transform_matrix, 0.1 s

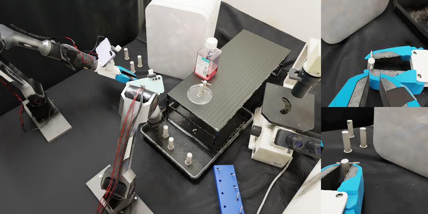R 419 83 37, 54 79 -29, 82 -57 0, 19. L 378 96 84, 68 -39 -62, -43 -90 10, 14. Camera -108 -562 904, 44 44 -79, 71 -71 0
right matrix: 0.165 0.825 0.541 0.419 0.243 -0.565 0.788 0.083 0.956 0.001 -0.294 0.037; gripper: 0.019
left matrix: 0.599 -0.429 0.676 0.378 -0.202 -0.898 -0.390 0.096 0.775 0.097 -0.625 0.084; gripper: 0.014

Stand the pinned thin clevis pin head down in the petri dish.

right matrix: 0.168 0.821 0.546 0.421 0.241 -0.571 0.784 0.081 0.956 0.000 -0.294 0.036
left matrix: 0.599 -0.429 0.676 0.379 -0.202 -0.898 -0.390 0.096 0.775 0.097 -0.625 0.084
